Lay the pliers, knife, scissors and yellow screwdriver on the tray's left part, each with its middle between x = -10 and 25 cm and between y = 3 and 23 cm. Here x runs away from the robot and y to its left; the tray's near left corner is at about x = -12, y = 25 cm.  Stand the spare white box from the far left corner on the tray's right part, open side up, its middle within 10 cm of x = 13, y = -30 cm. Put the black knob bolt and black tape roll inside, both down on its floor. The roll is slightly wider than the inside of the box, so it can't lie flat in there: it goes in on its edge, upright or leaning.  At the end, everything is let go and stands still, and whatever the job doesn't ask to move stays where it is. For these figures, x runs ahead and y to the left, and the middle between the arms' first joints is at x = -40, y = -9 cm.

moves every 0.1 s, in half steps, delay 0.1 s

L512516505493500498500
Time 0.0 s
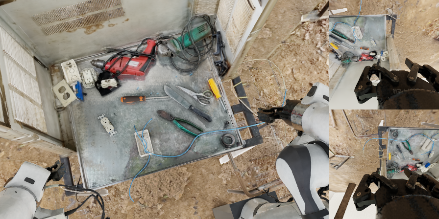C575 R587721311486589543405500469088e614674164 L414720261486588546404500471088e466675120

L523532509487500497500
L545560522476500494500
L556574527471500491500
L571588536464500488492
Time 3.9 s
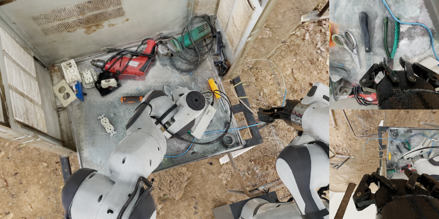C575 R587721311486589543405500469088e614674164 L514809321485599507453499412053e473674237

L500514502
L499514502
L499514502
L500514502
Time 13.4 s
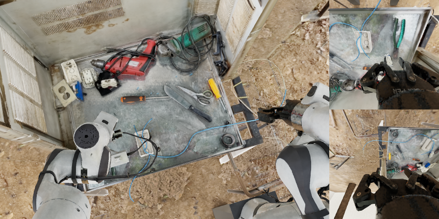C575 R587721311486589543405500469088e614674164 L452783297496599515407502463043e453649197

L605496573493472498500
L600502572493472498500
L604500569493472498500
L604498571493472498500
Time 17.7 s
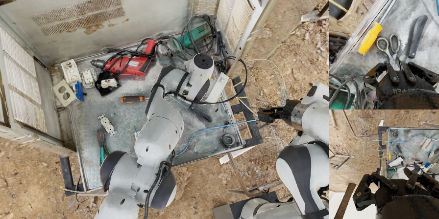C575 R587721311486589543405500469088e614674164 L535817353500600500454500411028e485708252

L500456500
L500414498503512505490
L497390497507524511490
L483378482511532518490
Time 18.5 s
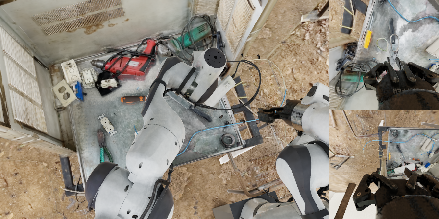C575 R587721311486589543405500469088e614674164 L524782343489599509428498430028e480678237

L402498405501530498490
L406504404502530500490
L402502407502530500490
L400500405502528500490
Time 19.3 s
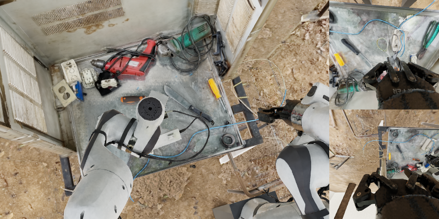C575 R587721311486589543405500469088e614674164 L483783305495599513406500466028e459652205

L404508406500530500490
L411538417498524499490
L416564426495520497490
L439596453489512497490
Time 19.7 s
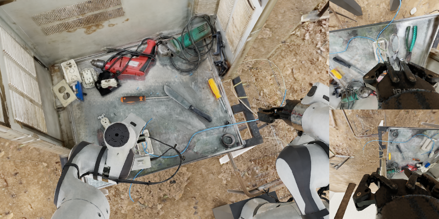C575 R587721311486589543405500469088e614674164 L464790288498599510401499484028e455649198

L459606475483504496490
L483588496485500498490
L490560502489500499490
L496520501
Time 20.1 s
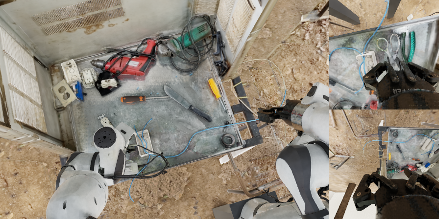C575 R587721311486589543405500469088e614674164 L458808284499600500401499485028e455653210

L500504498
hold
hold
hold
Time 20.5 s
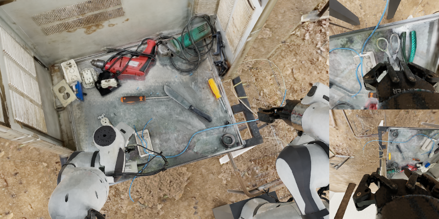C575 R587721311486589543405500469088e614674164 L457808284500600499401500485028e455654212

hold
hold
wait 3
L500518500
L500536500
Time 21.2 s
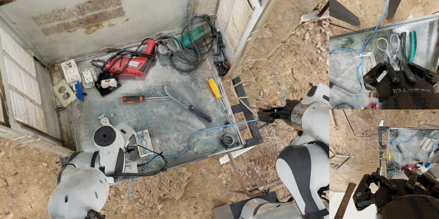C575 R587721311486589543405500469088e614674164 L457809284500600499401500485028e455655214

L500546502
L501540504
L501518504502500500514
L499504504502500500511
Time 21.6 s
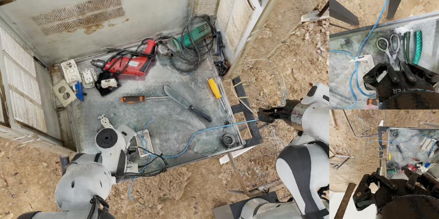C575 R587721311486589543405500469088e614674164 L458816284500600499401500485028e456657219

L500500502502500500511
L500500500500500500505
hold
hold
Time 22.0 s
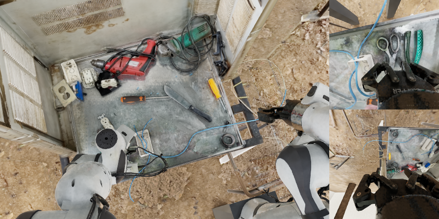C575 R587721311486589543405500469088e614674164 L458816284500600500401500485039e455657219

hold
L500480500
L500458500
L501416498
L505392495
L527382508
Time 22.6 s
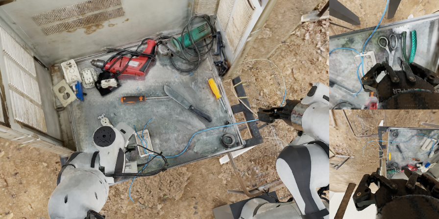C575 R587721311486589543405500469088e614674164 L458801285500600500401500485039e455652208

L546386519498496500500
L579420544498478500500
L597450558498464500500
L610486569498462500500
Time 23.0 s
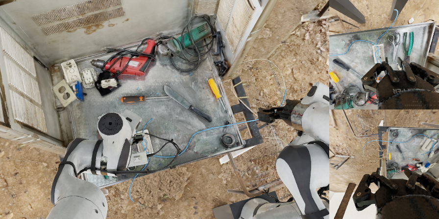C575 R587721311486589543405500469088e614674164 L472783292500600500404501471039e456649198

L611500573498462500500
L608504576499460502500
L610502576499460502500
L610500576499460502500
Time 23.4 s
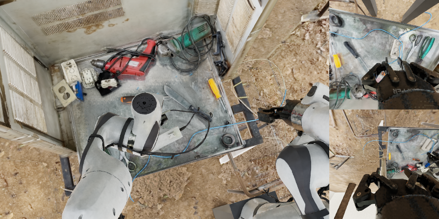C575 R587721311486589543405500469088e614674164 L493783305501600500415501448039e461653210

L607500574500460502500
L607504574500462502500
L609508574499462502500
L601532574501464504500
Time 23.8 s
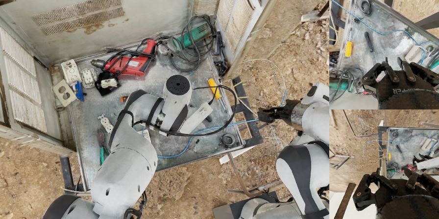C575 R587721311486589543405500469088e614674164 L516783320501600500433501426039e470663224

L595554573504468507500
L570584557511482518500
L549594546515496527500
L525576527515500525500
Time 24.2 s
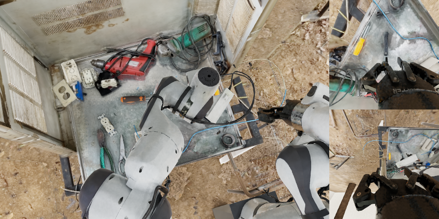C575 R587721311486589543405500469088e614674164 L534799333489599506447499415039e484679236

L515556519513500517500
L497522511506498509500
L497506505
L499496502
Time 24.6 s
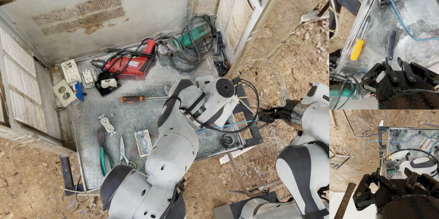C575 R587721311486589543405500469088e614674164 L535806335482598511447500415039e491686238

hold
hold
hold
L500514500
L500526502
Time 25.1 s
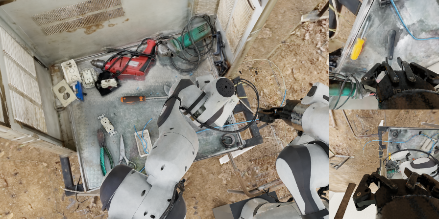C575 R587721311486589543405500469088e614674164 L535806335482598510447499415039e491687239

L500540502
L501540504
L501534504
L501528504
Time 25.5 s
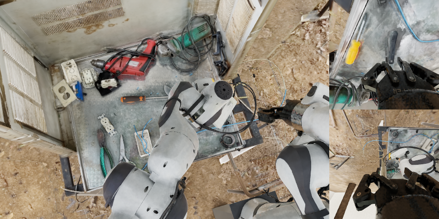C575 R587721311486589543405500469088e614674164 L535813335482598510447499415039e492690240

L500514502
L500504502
L500496502502500500461
L500498500500500500461
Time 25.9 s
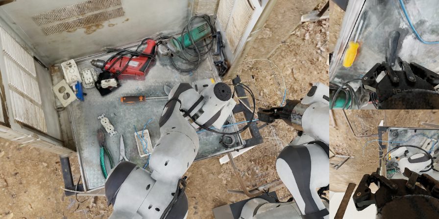C575 R587721311486589543405500469088e614674164 L535816335482598510447499415038e492692241

L500500500500500500464
L500500500500500500473
L500500500500500500477
L500500500500500500477
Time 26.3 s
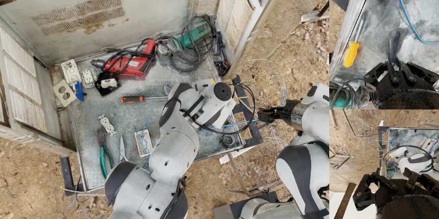C575 R587721311486589543405500469088e614674164 L535816335482598510447499415023e492691241

L503500505500506498477
L504500509497514495490
L505494511497514495490
L502490508499508496490
L505474503
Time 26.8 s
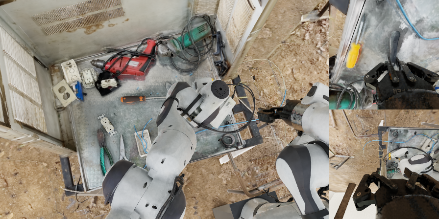C575 R587721311486589543405500469088e614674164 L535815337485598510441500419023e491691241

L506460499
L498426499498504500490
L497404497498510500490
L482386486500512500490
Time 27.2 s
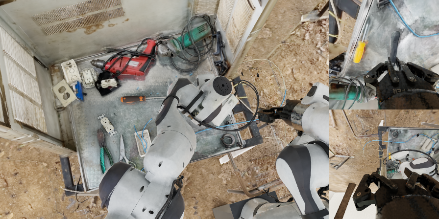C575 R587721311486589543405500469088e614674164 L536801337486598511438500422023e488684238

L466384478500514500490
L428416458500516500490
L404442446500516500490
L388482433500516500490
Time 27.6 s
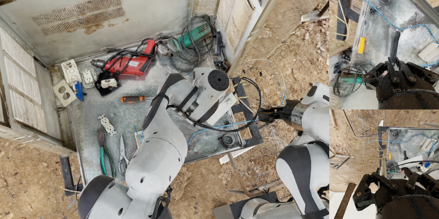C575 R587721311486589543405500469088e614674164 L523783330486598513430499429023e479669228

L389496435502516500490
L389504435502516500490
L387502437502516500490
L387498436502516500490
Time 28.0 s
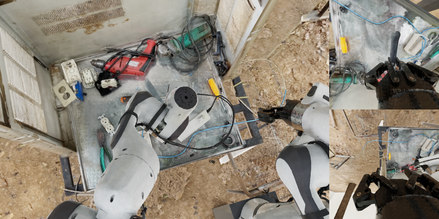C575 R587721311486589543405500469088e614674164 L500782317487598514422499437023e468657215

L389498437502516500490
L389502435501516498490
L387500437502516500490
L389498437502516500490
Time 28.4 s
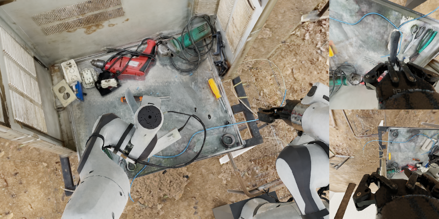C575 R587721311486589543405500469088e614674164 L480782306489598516416500445023e459651204

L391498436502516500490
L389500437502516500490
L387500437502514500490
L389506437502516500490
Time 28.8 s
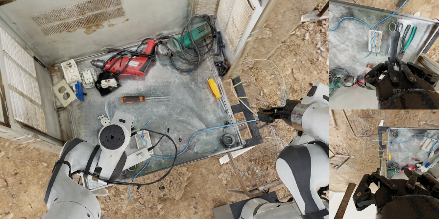C575 R587721311486589543405500469088e614674164 L454783291491598518410500456023e451648190

L390510439502516500490
L398540445502512500490
L406564453500510500490
L437592470500506500490
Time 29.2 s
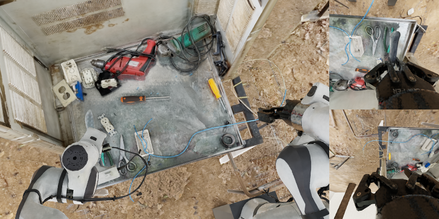C575 R587721311486589543405500469088e614674164 L432790279493598518407500464023e447648188

L455600486
L481580499
L488558501
L497520505
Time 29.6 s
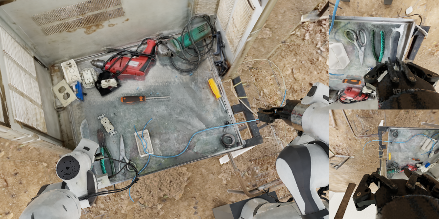C575 R587721311486589543405500469088e614674164 L427807277493598519406500465023e448651205

L492504502
hold
hold
hold
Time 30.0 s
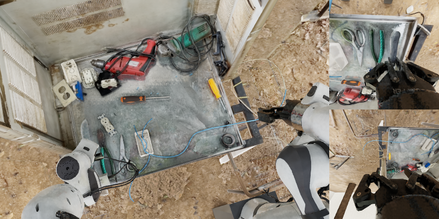C575 R587721311486589543405500469088e614674164 L426807277493598519406500465023e447653209

hold
L500518500
L500536500
L499546502
L500538506
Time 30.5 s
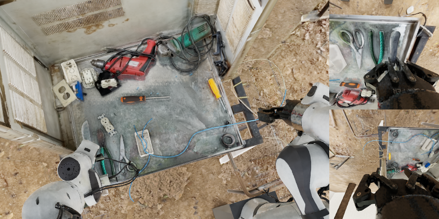C575 R587721311486589543405500469088e614674164 L426813276493598518406500465023e446654213

L501516506502502500514
L499504502502500500511
L498500500500500502511
L502500500500500502505
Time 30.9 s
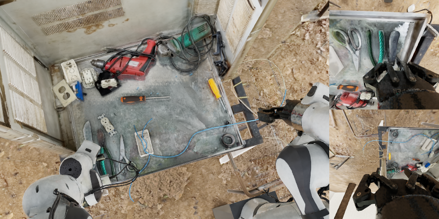C575 R587721311486589543405500469088e614674164 L425815277493598519406500465034e444657217

hold
hold
hold
hold
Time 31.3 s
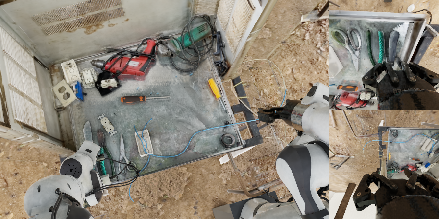C575 R587721311486589543405500469088e614674164 L426815277493598519406500465034e444657217

hold
hold
hold
hold
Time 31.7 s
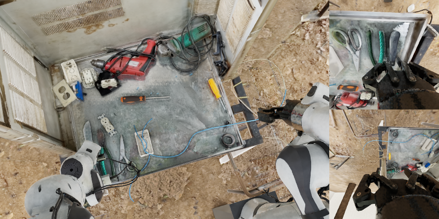C575 R587721311486589543405500469088e614674164 L426815277493598520406500465034e445657217

hold
L500480500
L500460500
L501432498
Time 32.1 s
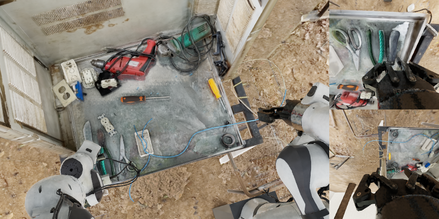C575 R587721311486589543405500469088e614674164 L426813277492598520406500465034e445656215

L505442495
L507426494
L524406504
L538376513e496476342
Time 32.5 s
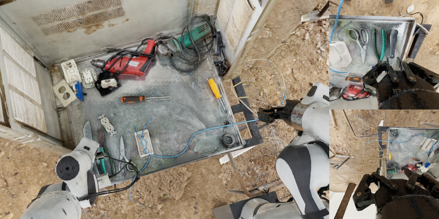C575 R587721311486589543405500469088e614674164 L428798278493598520406501465034e448650197

L575394527497500497500
L603446540496500491500
L615492558495500489495
L611494563496500491495
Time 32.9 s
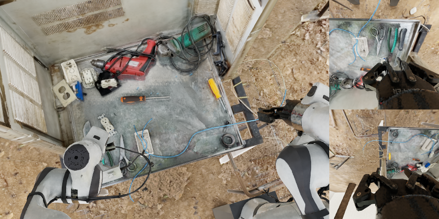C575 R587721311486589543405500469088e614674164 L447783286498598519406505465034e449647184

L612498559496500491494
L614502558496498491500
L614502558496498491500
L612500559498500490500
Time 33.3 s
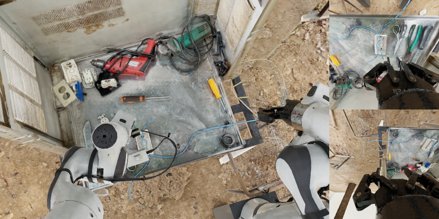C575 R587721311486589543405500469088e614674164 L471783298504598517407510465028e455649196

L612500559498500490500
L614500558498500490500
L614500560496500491495
L614500560496500491495
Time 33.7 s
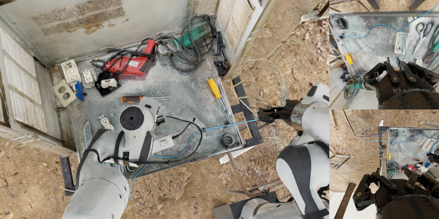C575 R587721311486589543405500469088e614674164 L495783310511598516408516465027e462653208

L612500561496500493490
L614500560498500492494
L614500560498498490495
L612500561498498490500
